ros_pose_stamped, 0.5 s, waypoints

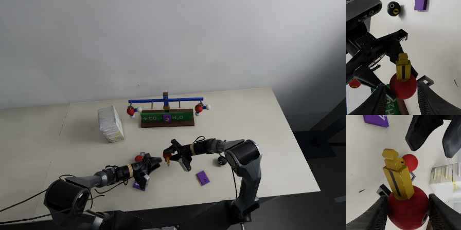R 270 -8 101, 9 88 -47, 41 39 82, 45. L 222 41 132, 32 -86 -40, -27 32 -91, 35. Camera -87 -25 983, 56 -3 -83, -9 -100 -3
right_pose: {position: {x: 0.2698, y: -0.0081, z: 0.1009}, orientation: {x: -0.203, y: -0.832, z: -0.512, w: 0.071}}
right_gripper: {position: 0.0454}
left_pose: {position: {x: 0.2220, y: 0.0413, z: 0.1322}, orientation: {x: -0.207, y: 0.810, z: -0.546, w: 0.055}}
left_gripper: {position: 0.0347}

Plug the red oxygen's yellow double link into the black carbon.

right_pose: {position: {x: 0.2622, y: -0.0065, z: 0.1047}, orientation: {x: -0.202, y: -0.827, z: -0.518, w: 0.084}}
right_gripper: {position: 0.0000}
left_pose: {position: {x: 0.2152, y: 0.0401, z: 0.1313}, orientation: {x: -0.207, y: 0.809, z: -0.548, w: 0.045}}
left_gripper: {position: 0.0337}
